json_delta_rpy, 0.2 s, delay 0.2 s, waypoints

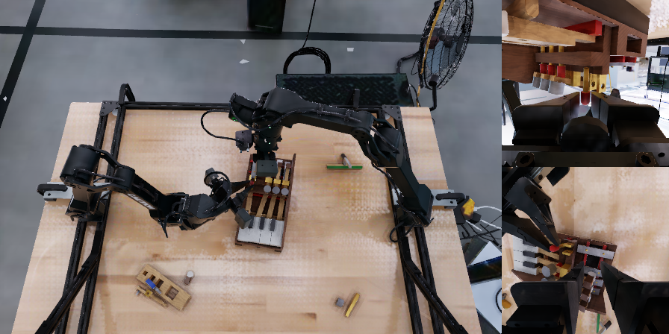R 125 -21 125, -10 14 -99, 99 6 -9, 23. L 52 11 108, 59 -78 -20, 79 61 -3, 10. Camera -321 20 1040, 42 -1 -91, 1 -100 2

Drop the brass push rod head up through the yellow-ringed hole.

{"right": {"position": {"x": -0.8, "y": 0.2, "z": 0.6}, "rotation": {"roll": 0.4, "pitch": -0.1, "yaw": 0.0}, "grip": 0.28}, "left": {"position": {"x": -1.2, "y": -0.3, "z": -5.2}, "rotation": {"roll": -0.1, "pitch": -0.5, "yaw": -0.1}, "grip": 0.00}}
